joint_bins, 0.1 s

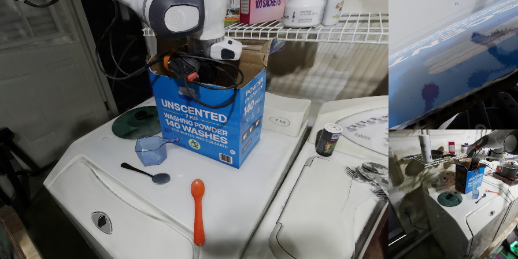R joints 7 22 -27 -101 20 121 -7, 627 -158 128, 4 13 -99, 35 93 13, 3. Camera 194 -504 439, 61 55 -57, 63 -78 -9

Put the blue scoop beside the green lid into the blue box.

128 128 128 128 128 128 128 0
